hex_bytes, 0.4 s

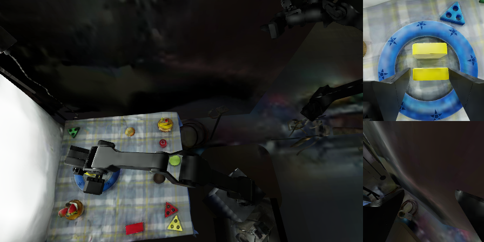R 342 540 670, -53 64 56, 72 -1 70, 86. L -322 784 154, -43 90 6, 13 0 99, 63. Camera 817, 0 91 42, 100 0 0

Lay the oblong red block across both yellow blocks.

8008008008008008000028CD7A35398417F777F443
